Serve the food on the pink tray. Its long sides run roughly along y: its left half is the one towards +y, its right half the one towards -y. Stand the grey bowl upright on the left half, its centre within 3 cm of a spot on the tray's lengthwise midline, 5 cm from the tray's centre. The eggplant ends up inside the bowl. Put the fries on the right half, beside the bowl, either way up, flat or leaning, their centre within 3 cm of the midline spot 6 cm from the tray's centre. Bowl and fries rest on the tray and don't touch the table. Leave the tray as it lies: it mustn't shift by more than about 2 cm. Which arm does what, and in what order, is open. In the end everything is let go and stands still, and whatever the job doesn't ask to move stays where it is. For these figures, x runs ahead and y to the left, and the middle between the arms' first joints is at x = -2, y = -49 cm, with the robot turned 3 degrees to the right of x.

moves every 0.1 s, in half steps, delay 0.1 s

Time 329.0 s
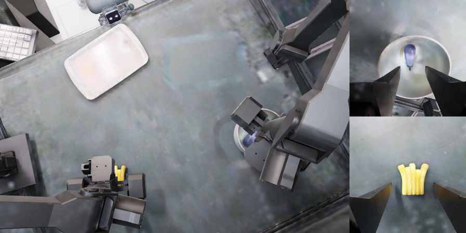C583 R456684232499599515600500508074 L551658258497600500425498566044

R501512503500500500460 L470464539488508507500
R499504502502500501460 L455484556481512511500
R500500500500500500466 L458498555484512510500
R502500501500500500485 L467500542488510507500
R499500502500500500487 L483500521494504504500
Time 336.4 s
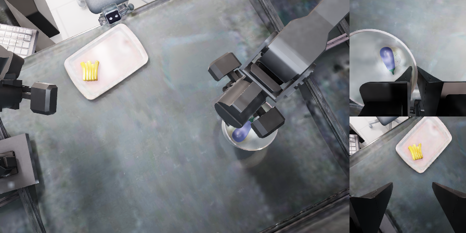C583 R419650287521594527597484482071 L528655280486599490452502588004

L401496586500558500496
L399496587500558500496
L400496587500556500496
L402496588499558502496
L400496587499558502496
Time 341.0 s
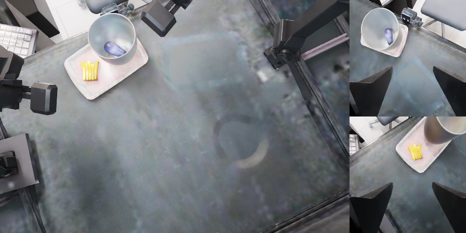C583 R419650287521594527597484482071 L494645328465593508558515580072

hold
hold
hold
hold
hold
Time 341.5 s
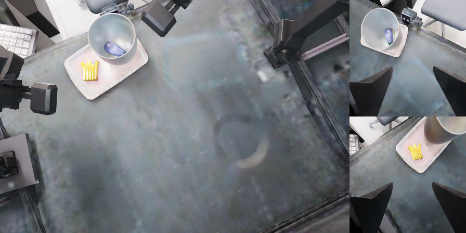C583 R419650287521594527597484482071 L494645328465593508558515580072

done
